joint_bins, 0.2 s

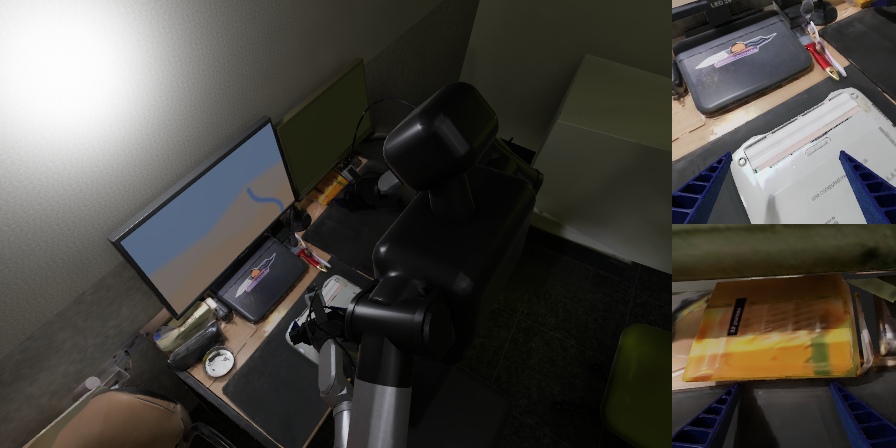R joints -41 -59 79 -79 27 32 31, 497 -344 16, 82 -2 -57, -2 -100 0, 82. L joints 24 56 -35 -144 -14 38 50, 242 142 127, 68 -39 -62, -50 -87 0, 102. Camera -100 503 1153, 37 -50 -79, -81 -59 -1

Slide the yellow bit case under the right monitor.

127 129 128 133 131 122 129 204 128 128 128 128 128 128 128 255
